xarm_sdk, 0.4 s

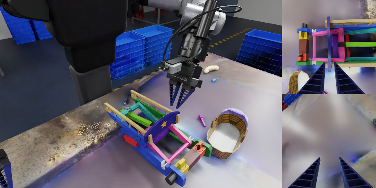R 361 -473 86, 80 8 -60, -23 -88 -42, 47. L 458 46 175, 13 -51 -85, -99 -3 -14, 23. Camera 720 -321 550, -61 51 -60, 64 77 0
right.set_servo_cartesian([361.5, -472.8, 86.4, -144.8, -42.8, -40.6])
right.set_gripper_position(387)
left.set_servo_cartesian([457.8, 46.2, 175.2, -170.9, -30.3, -93.0])
left.set_gripper_position(187)

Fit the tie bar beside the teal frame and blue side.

right.set_servo_cartesian([275.4, -556.3, 67.7, -161.2, -53.9, -27.6])
right.set_gripper_position(375)
left.set_servo_cartesian([457.8, 46.2, 175.2, -170.9, -30.3, -92.9])
left.set_gripper_position(192)
